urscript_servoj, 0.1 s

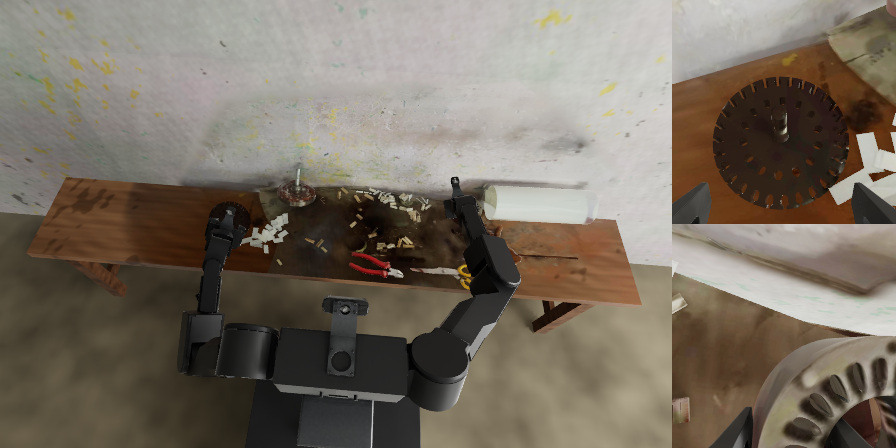R joints -63 34 70 -43 -59 0 50, 652 -384 82, 47 -11 -88, 16 -96 21, 35. L joints 8 -32 9 103 17 -11 -60, 467 409 163, 79 15 -59, -6 -94 -33, 70. Camera -168 5 1327, 50 3 -87, 8 -100 1
servoj([-1.0931, 0.5898, 1.2244, -0.7445, -1.0353, -0.0083, 0.8683]) # right
rq_move(166) # right
servoj([0.1315, -0.5624, 0.1527, 1.7986, 0.2986, -0.1929, -1.0424]) # left
rq_move(77) # left

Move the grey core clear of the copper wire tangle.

servoj([-1.1037, 0.6703, 1.1971, -0.9943, -1.0559, -0.0759, 0.9198]) # right
rq_move(255) # right
